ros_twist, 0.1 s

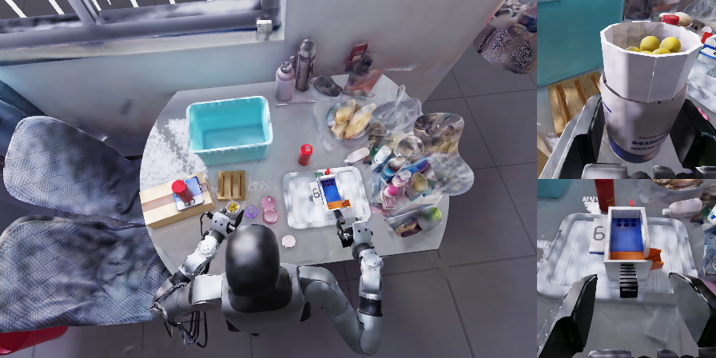R 176 -292 143, 86 11 -50, 12 -99 -1, 60. L 259 76 124, 81 -54 -22, -55 -83 0, 46. Camera -21 -20 1068, 37 -2 -93, -8 -100 -1

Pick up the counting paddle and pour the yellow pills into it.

right_twist: {linear: {x: 0.022, y: 0.011, z: -0.060}, angular: {x: 0.00, y: 0.00, z: 0.00}}
right_gripper: {position: 0.060}
left_twist: {linear: {x: 0.000, y: 0.000, z: 0.000}, angular: {x: 0.00, y: 0.00, z: 0.00}}
left_gripper: {position: 0.000}
